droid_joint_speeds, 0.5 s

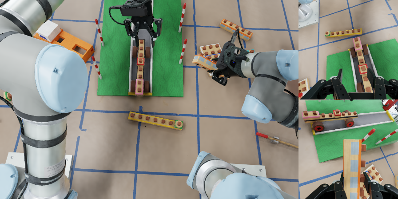R joints 66 -106 141 -143 -58 -95, 452 -270 175, 45 39 -80, 88 -32 35, 44. L joints -108 -126 -61 -109 75 177, 521 -12 192, -51 -12 -85, 14 96 -22, 59. Camera -4 -44 900, 39 1 -92, 5 -100 1

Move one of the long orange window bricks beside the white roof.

[0.07, 0.02, 0.00, -0.01, 0.12, -0.08, 0.95, 0.00, -0.05, 0.12, -0.18, -0.08, 0.20, 0.32]
